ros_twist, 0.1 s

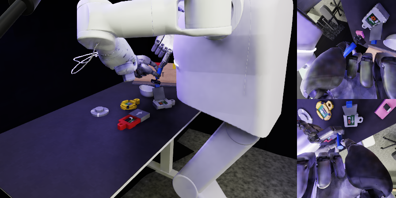R 329 -58 221, 25 18 -95, 19 -97 -13, 17, tips -43 -85 195, -39 -108 194, -21 -78 100, -1 -80 94, 19 -82 88. L 341 -51 176, -52 -52 -68, 67 -74 5, 17, tips -29 89 196, -29 116 197, -12 79 104, 7 80 96, 27 83 87. Camera -261 777 498, 57 -72 -40, -78 -62 0

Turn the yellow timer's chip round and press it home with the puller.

right_twist: {linear: {x: 0.000, y: 0.000, z: 0.000}, angular: {x: 0.00, y: 0.00, z: 0.00}}
right_gripper: {position: 0.003}
right_thumb: {thumb_x: 0.000, thumb_y: 0.000, thumb_z: 0.000}
right_index: {index_x: 0.000, index_y: 0.000, index_z: 0.000}
right_middle: {middle_x: 0.000, middle_y: 0.000, middle_z: 0.000}
right_ring: {ring_x: 0.000, ring_y: 0.000, ring_z: 0.000}
right_little: {little_x: 0.000, little_y: 0.000, little_z: 0.000}
left_twist: {linear: {x: 0.005, y: 0.005, z: -0.001}, angular: {x: 0.00, y: 0.00, z: 0.00}}
left_gripper: {position: 0.038}
left_thumb: {thumb_x: -0.033, thumb_y: -0.065, thumb_z: 0.027}
left_index: {index_x: -0.023, index_y: 0.071, index_z: 0.024}
left_middle: {middle_x: 0.000, middle_y: 0.000, middle_z: 0.000}
left_ring: {ring_x: 0.000, ring_y: 0.000, ring_z: 0.000}
left_little: {little_x: 0.000, little_y: 0.000, little_z: 0.000}
